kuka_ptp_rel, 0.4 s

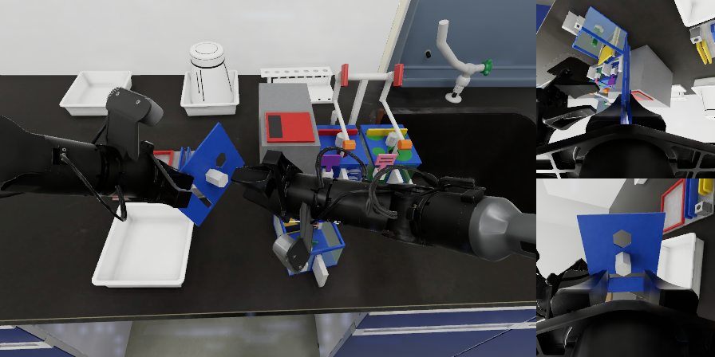R joints 32 89 -43 -57 -39 -62, 298 12 252, 43 86 -27, 9 -33 -94, 39. L joints -22 73 -54 -35 37 36, 295 104 263, 47 -58 -67, 64 74 -19, 4. Camera 2 -3 604, 66 -3 -75, -2 -100 3

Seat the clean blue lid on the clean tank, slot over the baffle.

R: PTP_REL {A1 2.89, A2 5.68, A3 -5.58, A4 3.00, A5 1.31, A6 -2.36}
R: GRIP(38.3)
L: GRIP(0.0)
